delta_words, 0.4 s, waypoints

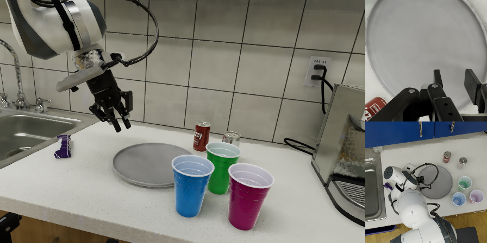R -157 215 595, 46 89 -7, -87 46 17, 31. Camera 333, 3 30 96, 100 -9 0

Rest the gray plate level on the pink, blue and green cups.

R left 33 down 53 away 25 tipnear 2 tipright 4 open 1
